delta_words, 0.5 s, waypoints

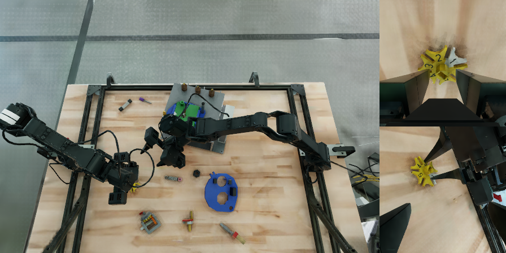R -148 905 306, -77 55 -31, -63 -69 35, 79. L -241 988 236, 26 97 1, -1 -1 100, 35. Camera 1023, -1 90 43, 100 1 0

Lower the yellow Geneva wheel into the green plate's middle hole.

R open 1 L right 1 down 6 tipaway 0 open 1
